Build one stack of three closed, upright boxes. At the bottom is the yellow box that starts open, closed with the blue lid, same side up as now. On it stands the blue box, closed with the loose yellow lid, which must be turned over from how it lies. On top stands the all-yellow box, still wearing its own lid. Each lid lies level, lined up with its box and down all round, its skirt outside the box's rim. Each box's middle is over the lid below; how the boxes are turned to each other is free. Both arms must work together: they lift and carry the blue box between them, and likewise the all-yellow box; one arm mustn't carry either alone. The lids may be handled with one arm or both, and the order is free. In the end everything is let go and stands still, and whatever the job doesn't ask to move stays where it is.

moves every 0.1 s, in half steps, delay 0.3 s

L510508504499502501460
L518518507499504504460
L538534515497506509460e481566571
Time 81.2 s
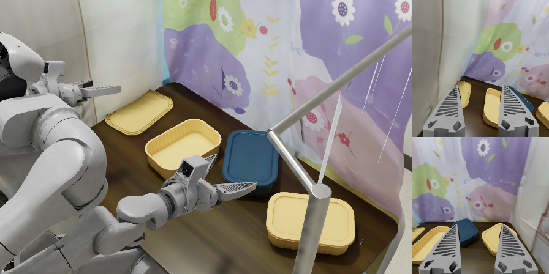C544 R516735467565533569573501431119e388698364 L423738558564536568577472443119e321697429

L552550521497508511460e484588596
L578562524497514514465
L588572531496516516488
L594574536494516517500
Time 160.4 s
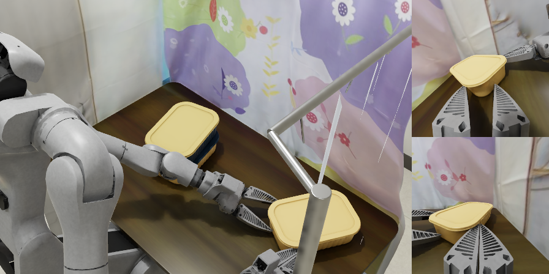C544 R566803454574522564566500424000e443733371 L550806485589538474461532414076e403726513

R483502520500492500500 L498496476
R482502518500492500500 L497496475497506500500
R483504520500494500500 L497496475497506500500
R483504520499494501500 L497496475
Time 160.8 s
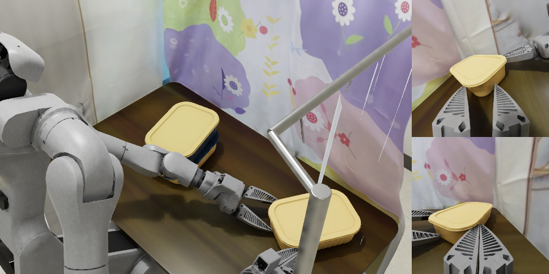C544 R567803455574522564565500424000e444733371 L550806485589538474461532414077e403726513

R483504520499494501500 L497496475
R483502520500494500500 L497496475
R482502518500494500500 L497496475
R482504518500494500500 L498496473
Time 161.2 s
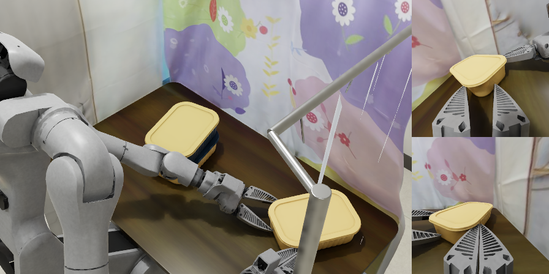C544 R567803455574522564566500425000e444733371 L550806485589538474461532414077e403726513

R482504518499494501500 L498496473
R483502520499494501500 L497496475
R483502520500492500500 L497496475
R482502518500492500500 L497496475
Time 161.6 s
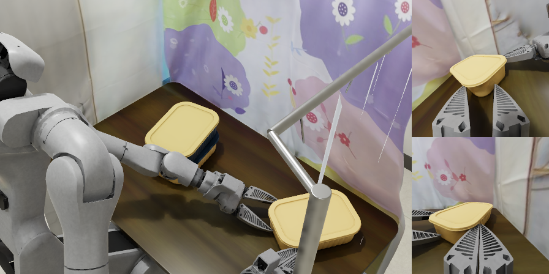C544 R567803455574522564565500424000e444733371 L550806485589538474461532414077e403726513

R483504520500494500500 L497496475
R483502520 L497496475
R483502520499494501500 L497496475
R483502520499494501500 L497496475
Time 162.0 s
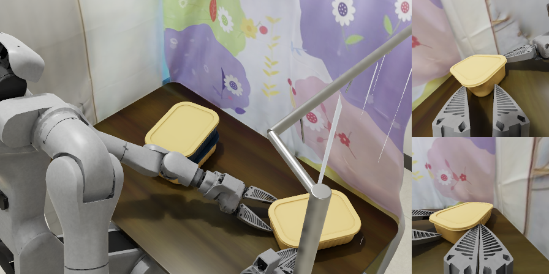C544 R566803455573522564566500425000e444733371 L550806485589538474461532414077e403726513

R483502520500494500500 L497496475
R483502520500494500500 L497496475
R483502520500494500500 L497496475
R483502520500492500500 L497496475
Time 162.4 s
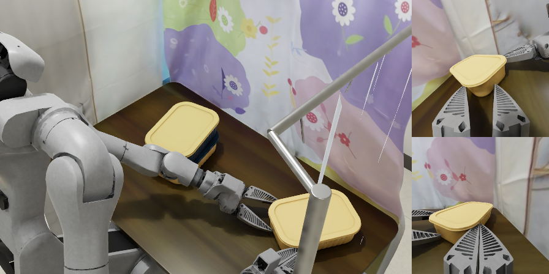C544 R566803455574522564566500424000e444733371 L550806485589538474461532414077e403726513

R483502520500492500500 L497496475
R483504520499494501500 L497496475
R485502518 L497496475
R483502520500494500500 L497496475
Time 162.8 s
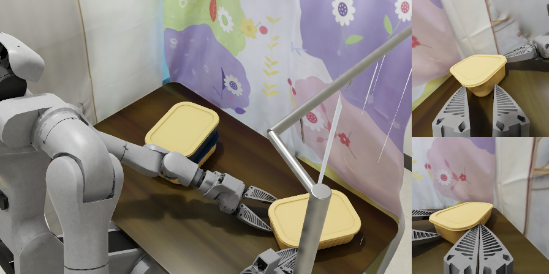C544 R566803455574522564566500425000e444733371 L550806485589538474461532414077e403726513

R482502518500494500500 L497496475
R482502518500494500500 L497496475
R483502520499494499500 L497496475
R483502520499494499500 L497496475
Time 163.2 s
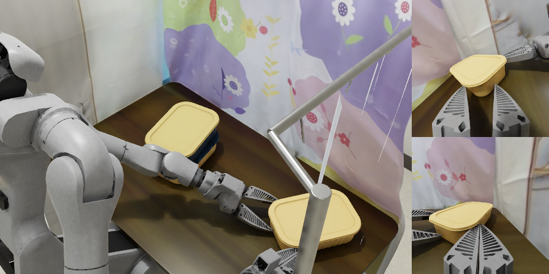C544 R566803455574522564566500424000e444733371 L550806485589538474461532414077e403726513

R483502520499494501500 L497496475
R485502518499494501500 L497496475
R483502520500492500500 L497496475
R483502520500492500500 L497496475
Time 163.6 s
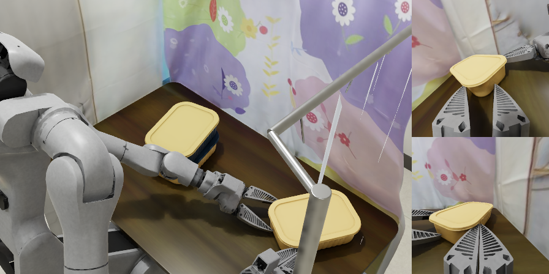C544 R566803455574522564565500424000e444733371 L550806485589538474461532414077e403726513

R485502518500494500500 L497496475
R485502518 L497496475
R485502518500494500500 L497496475
R483492520500494500500 L497486475499502499500
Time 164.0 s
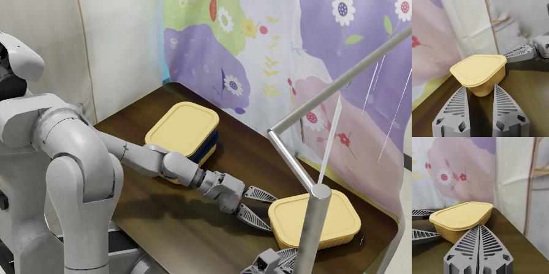C544 R566803455574522564566500425000e444733371 L550806485589538474461532414077e403726513

R482482521500492500500 L494476475499500499500
R476460524500490500500 L487454476499498499500
R470446527499490501500 L481438479
R458434534499486501500 L466424486496498499500
R445430541499482501500 L453420490497494500500
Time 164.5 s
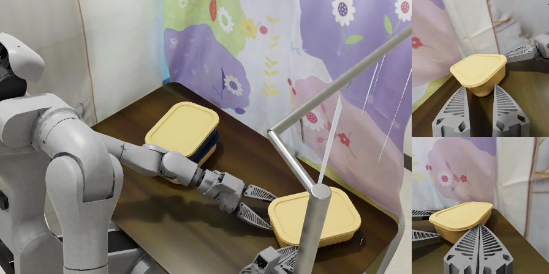C544 R566800455573521565566500425000e443731369 L550803485589539476463532413077e399728513

R432432551499478501500 L436422499497490500500
R424436560499476501500 L425424505496488499500
R417440567499476501500 L417428510496488499500
R413440568499474501500e494470466 L415428512496486499500
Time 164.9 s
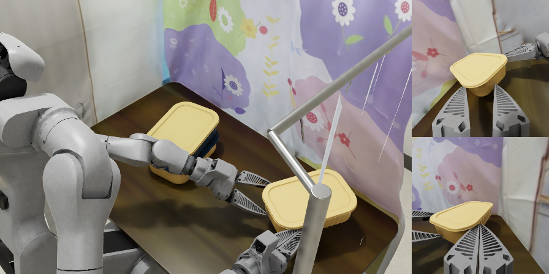C544 R563787459570521568570500428000e442726360 L545791488590539481467533411077e386733514

R411440570499474501500 L417430513496486499500
R411442570499474501500 L417430513496486499500
R410446574499474501500 L417434516496484499500
R410452574499474501500 L418438515496484499500
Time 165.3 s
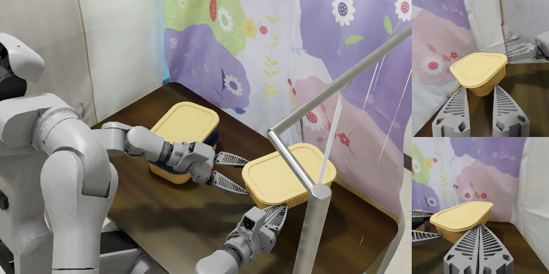C544 R550771471559521578579500439000e443719351 L528776498592539494480533408077e364736511

R406464576499474501500 L417452516494486497500
R403476576499474501500 L415462520494488497500
R399492580497476503500 L412478523496488499500
R397498584497476500500 L414484527494488497500
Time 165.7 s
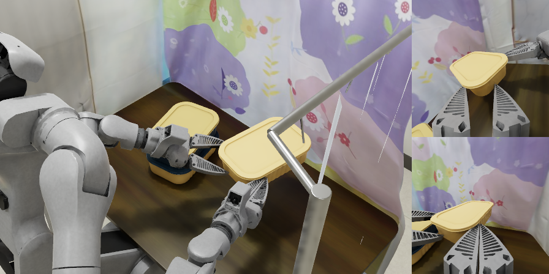C544 R536760484548521585587500451000e445715348 L511765508592539508494533406077e348735506

R399502585497476500500e506526525 L414488527496488496500
R401502583499476501500e504532533 L415484526496488496500
R400502584500476503500 L417486525496488496500
R400500584501478501500 L420486527494488494500
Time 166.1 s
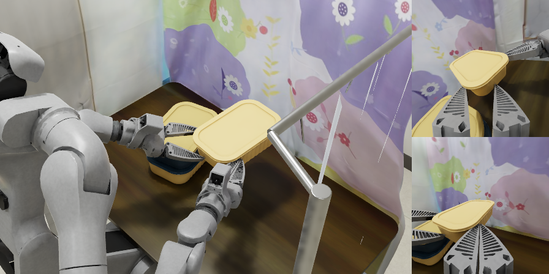C544 R520757499536521591593499463000e448717349 L493763520590540520506533406077e332729500

R402500585500478500500 L421486529494488494500
R402498585499478501500 L422484527496488496500
R413504574499478501500 L435488520497492494500
R421508566500480500500 L446494514496494493500
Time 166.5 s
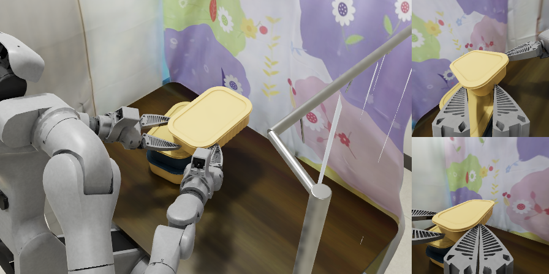C544 R505758513526521594597499474000e449722355 L476763530587540530516534407077e318722494

R437516547500486503500 L466504503494496494500e476476465
R449518534500488503500e490518527 L482508493494498494500e489488472
R462516519500490503500 L498506484496502496500
R470514510500494503500 L507504479496506496500
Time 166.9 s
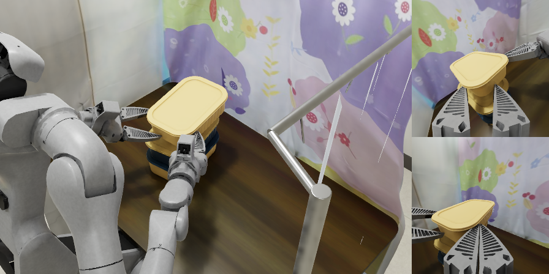C544 R491759527515522596599498485000e452728363 L460763541584539539526534410077e307712487

R473508504500494503500 L513496479496506496500
R473502504500494503500 L514490477497506494500
R475498503500494503500 L514488477499506496500
R475500503500494503500 L514488477497506497500
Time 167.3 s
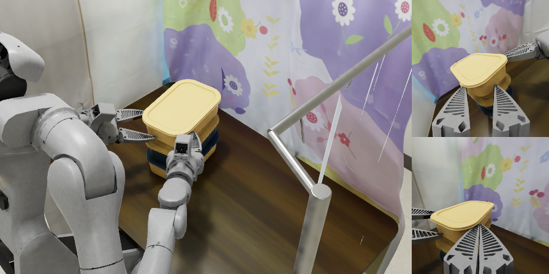C544 R488762531512522597599498488000e451730367 L456766543582539541529533410077e305711484

R475498503500494503500 L514488477497506497500
R475498503500494503500 L514488477496506496500
R473498504501494504500 L514490477496506496500
R475498503501494504500 L514488477497506494500
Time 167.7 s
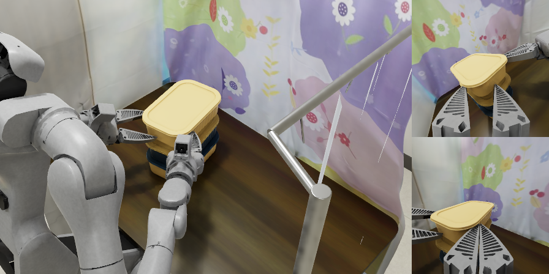C544 R488763531512522597599498488000e451730367 L456766543582539541529533410077e305711484

R475504503500494503500 L513494476499506496500
R473510502500494503500 L514498474497504497500
R472518500501494501500 L513506473497504497500
R469522500503494503500 L511514474496506496500
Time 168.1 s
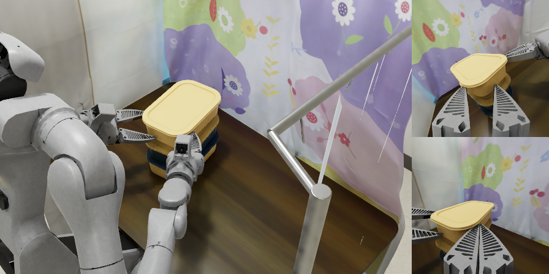C544 R488763531512523597599498488000e451730367 L456767543583539541529533410077e305711484

R470518502501494504500 L511510477497506494500
R473512502500494503500 L514506477497506494500
R475508503 L514500477497504497500
R473504504 L515496479497504497500
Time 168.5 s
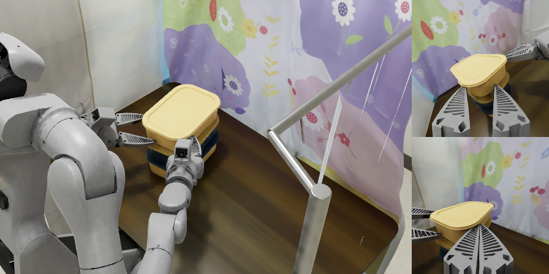C544 R488767530512522597599498488000e450731367 L455770542583539541529533410077e306711484

R473502504 L514494480497504497500
R473500504 L514492480499506496500
R472500503 L514492480499506496500
R472500503 L513492479497504497500
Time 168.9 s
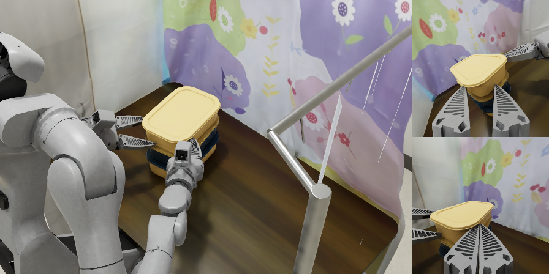C544 R488768530512523597599499488000e450731368 L455772542582539541529533410077e306711484

R472500503 L513492479497504497500
R472500503 L513490479496504496500
R472500503 L513490479496506496500
R472500503 L513490479497506497500
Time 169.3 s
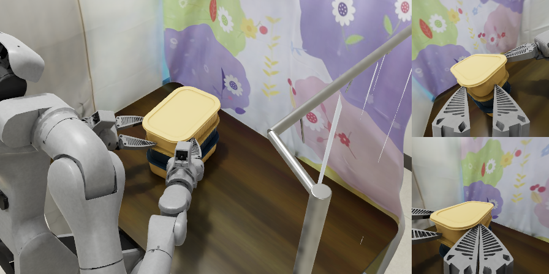C544 R488768530512523597599498488000e450731368 L456772542583539541529533410077e306711484

R476500504 L511490483497506497500
R480500503500496503500 L510490487497508497500
R489498503500498503500 L506490494497510497500
R496498501501500501500 L500490500499510496500
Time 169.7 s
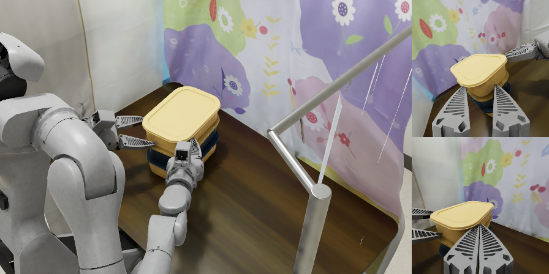C544 R488768530512523597599498488000e450731368 L456772542583539541529533410077e306711484

R503498491 L492492503499508496500
R510498482500500503500 L484494504499508499500
R511496460 L466494503
R508490443 L450492499
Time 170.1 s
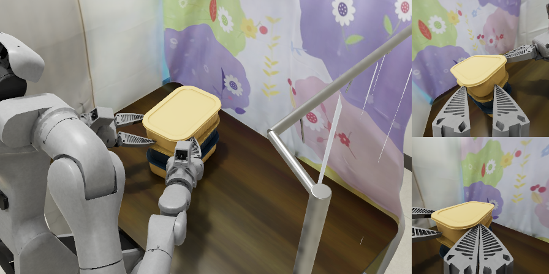C544 R488767530512522597599499488000e450731367 L455770543585538537525532409076e305709486

R497490424 L426490481
R490488411 L409482467
R484494425 L421488464
R483500444 L438492469
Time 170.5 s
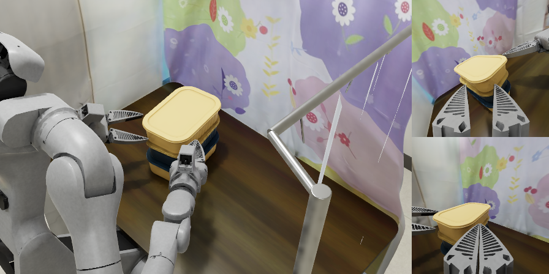C544 R491765523512521597599500487000e450727361 L448768544586537535523532408076e300703485

R489502469 L466494483
R493504487e487494493 L489498492
R497502497e490500499
hold
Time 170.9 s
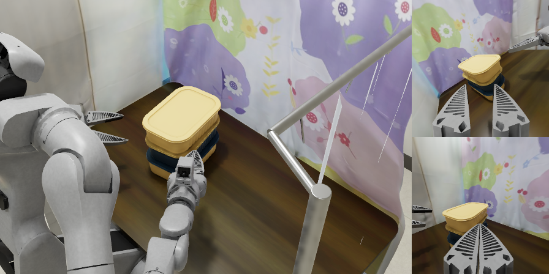C544 R489763510512522597599500488000e449719351 L434766539586538534523532408076e294690479

R499504496
R499504496
R500504497
hold
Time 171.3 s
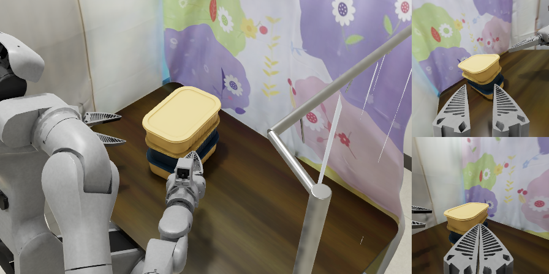C544 R489762510512521597599501488000e448718351 L434766538586538534523532408076e293689478

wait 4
R504500487500500500540
R506500475500500500540
R501500467500500500540
R501500465500500500540
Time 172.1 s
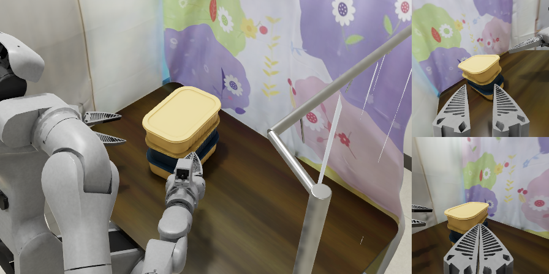C544 R489763509512522597599500488006e447718350 L434765538586538534523531408076e293689478

R498500479501500501532
R497502492501500501515
hold
hold
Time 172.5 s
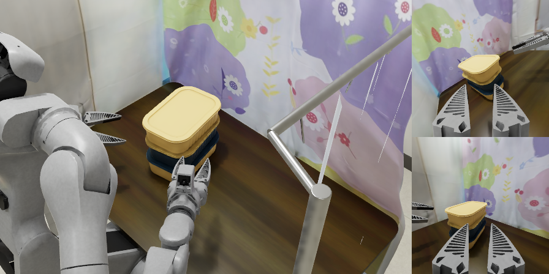C544 R490763503512522597599499488066e447714347 L434765538586538534523531408076e293689478

hold
hold
hold
hold
hold
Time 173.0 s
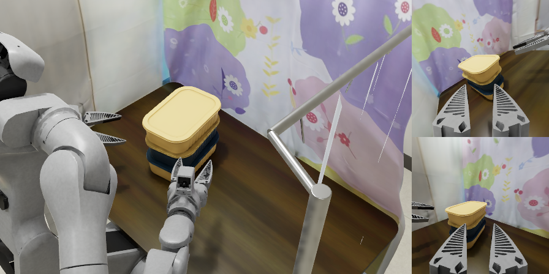C544 R490763502512522597599499488073e447714346 L434765538586538534523531408076e293689478

hold
hold
hold
hold
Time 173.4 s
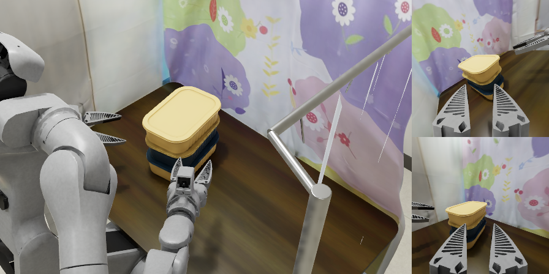C544 R490763502512522597599499488073e447714346 L434765538586538534523531408076e293689478

hold
hold
hold
hold
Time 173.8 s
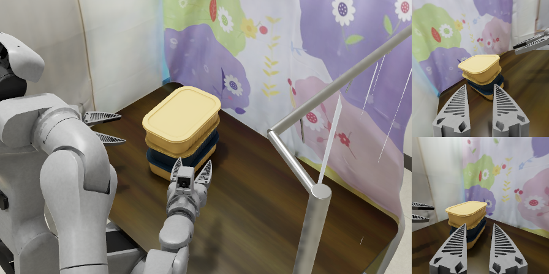C544 R490763502512522597599499488073e447714346 L434765538586538534523531408076e293689478

hold
hold
hold
hold
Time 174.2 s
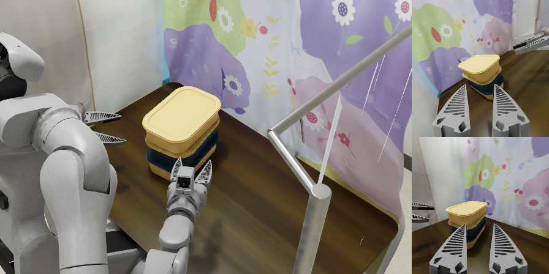C544 R490763502512522597599499488073e447714346 L434765538586538534523531408076e293689478

done
